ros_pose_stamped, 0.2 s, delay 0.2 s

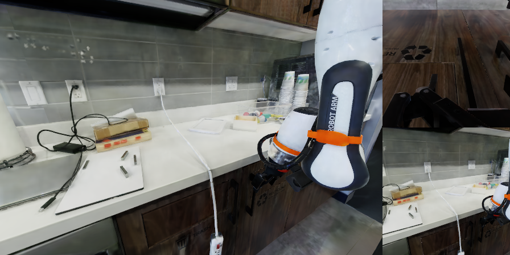R 407 134 -125, 27 -1 -96, 2 100 -1, 84. Camera 132 580 286, 85 -41 -32, -44 -90 -3
pose: {position: {x: 0.4075, y: 0.1343, z: -0.1250}, orientation: {x: 0.010, y: 0.990, z: -0.005, w: 0.138}}
gripper: {position: 0.0842}

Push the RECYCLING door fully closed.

pose: {position: {x: 0.3825, y: 0.1381, z: -0.1197}, orientation: {x: 0.016, y: 0.990, z: -0.002, w: 0.140}}
gripper: {position: 0.0878}
